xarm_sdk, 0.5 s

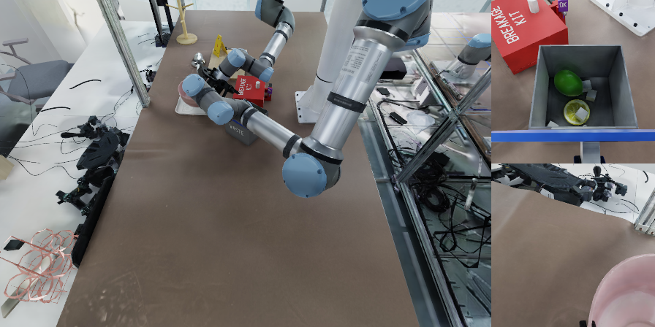R 650 100 127, 67 11 -74, 30 -94 13, 5. L 484 289 193, -31 -39 -87, -79 61 1, 15. Camera 377 1125 1005, 2 -58 -81, -100 -3 0
right.set_servo_cartesian([649.9, 100.3, 126.7, 169.9, -41.4, 24.3])
right.set_gripper_position(50)
left.set_servo_cartesian([483.9, 288.9, 193.0, 179.7, -29.9, -127.5])
left.set_gripper_position(147)

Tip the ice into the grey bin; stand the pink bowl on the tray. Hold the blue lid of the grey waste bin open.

right.set_servo_cartesian([647.0, 103.3, 126.0, 169.4, -41.2, 24.9])
right.set_gripper_position(0)
left.set_servo_cartesian([483.9, 289.1, 192.9, 179.6, -29.9, -127.4])
left.set_gripper_position(0)
